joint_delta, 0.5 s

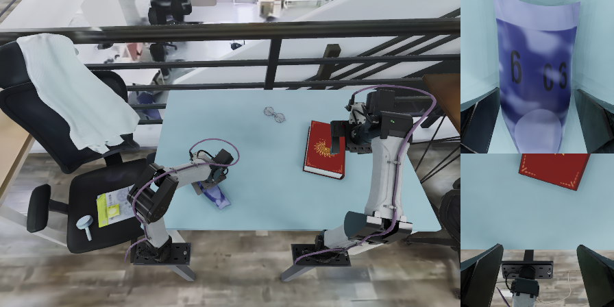R joints -11 84 110 -87 -5 -10, 271 -343 306, 48 0 -88, 1 -100 1, 87. L joints -38 101 60 -39 -29 -71, 285 144 19, 40 29 -87, 58 -82 -1, 87. Camera -181 30 974, 55 1 -84, 1 -100 -1

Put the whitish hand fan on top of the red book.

L525426543396505529501
